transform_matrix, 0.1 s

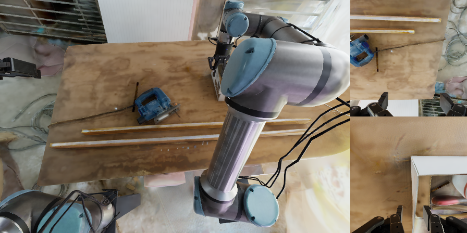R 612 -319 91, -38 2 -92, -4 -100 -1, 39. L 377 354 420, 48 1 -88, 1 100 1, 88. Camera 78 -9 766, 40 -7 -91, -9 -100 4
right matrix: 0.924 -0.037 -0.380 0.612 -0.032 -0.999 0.020 -0.319 -0.380 -0.006 -0.925 0.091; gripper: 0.039
left matrix: -0.878 0.006 0.479 0.377 0.011 1.000 0.006 0.354 -0.479 0.010 -0.878 0.420; gripper: 0.088

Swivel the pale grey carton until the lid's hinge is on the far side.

right matrix: 0.925 -0.034 -0.378 0.609 -0.030 -0.999 0.017 -0.320 -0.378 -0.005 -0.926 0.086; gripper: 0.040
